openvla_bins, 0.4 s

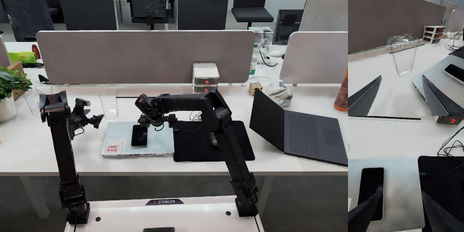R -68 40 1294, 4 26 97, 100 -3 -4, 86. L -380 -12 1367, 48 -36 80, 87 28 -40, 85. Camera 900, 0 -80 -60

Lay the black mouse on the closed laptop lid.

203 130 121 128 128 129 255 128 128 128 128 128 128 255
